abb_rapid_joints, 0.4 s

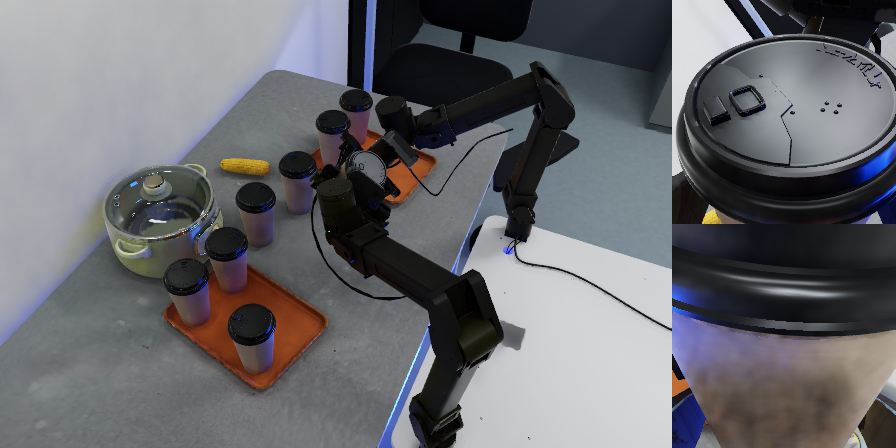R joints 26 83 57 10 -44 -49, 335 -20 249, 32 92 -21, 81 -15 56, 71. L joints -29 82 62 5 41 46, 312 -11 281, 28 -94 -21, -82 -12 -56, 78. Camera -51 839 1111, 30 -63 -72, -90 -43 0
T_ROB_R: MoveAbsJ [25.9,82.9,56.8,9.6,-44.2,-49.0], vmax, fine, tool0;
T_ROB_R: g_MoveTo 70.9;
T_ROB_L: MoveAbsJ [-29.1,81.7,61.7,5.1,40.7,46.4], vmax, fine, tool0;
T_ROB_L: g_MoveTo 78.2;

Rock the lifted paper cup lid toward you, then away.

T_ROB_R: MoveAbsJ [25.5,84.0,62.0,-1.7,-46.5,-40.0], vmax, fine, tool0;
T_ROB_R: g_MoveTo 30.8;
T_ROB_L: MoveAbsJ [-27.6,84.9,69.6,-7.0,44.4,37.3], vmax, fine, tool0;
T_ROB_L: g_MoveTo 37.6;
